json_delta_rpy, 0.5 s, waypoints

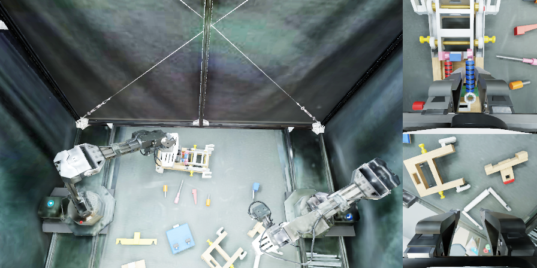R -140 -220 185, -7 17 -98, 46 -87 -18, 28. L 215 93 90, -4 -26 -97, -99 10 2, 13. Camera -215 28 1236, 44 -2 -90, 1 -100 3

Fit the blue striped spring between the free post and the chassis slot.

{"right": {"position": {"x": -8.0, "y": -2.6, "z": -1.6}, "rotation": {"roll": 0.0, "pitch": 2.2, "yaw": 0.5}, "grip": 0.47}, "left": {"position": {"x": 3.7, "y": -0.2, "z": -6.9}, "rotation": {"roll": -0.1, "pitch": -0.6, "yaw": 0.3}, "grip": 0.00}}
